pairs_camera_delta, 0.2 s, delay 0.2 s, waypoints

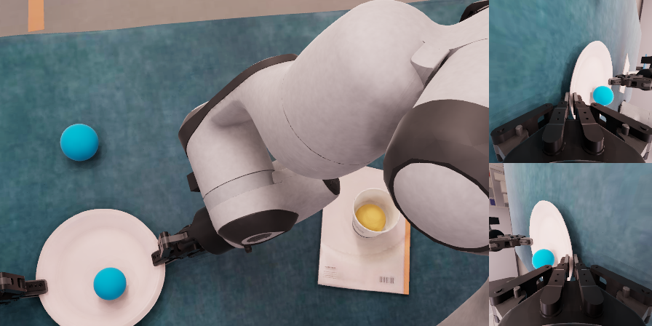R -127 148 963, -71 42 56, 65 9 75, 6. L -329 195 946, 72 5 69, 64 -42 -64, 6. Camera 983, 0 -35 -94

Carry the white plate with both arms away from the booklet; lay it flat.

R: position x=-1 y=-2 z=+1 rotation rx=+0.0 ry=+0.0 rz=+0.4 grip=-3 | L: position x=+2 y=+1 z=-1 rotation rx=-0.3 ry=+0.4 rz=-0.1 grip=-3
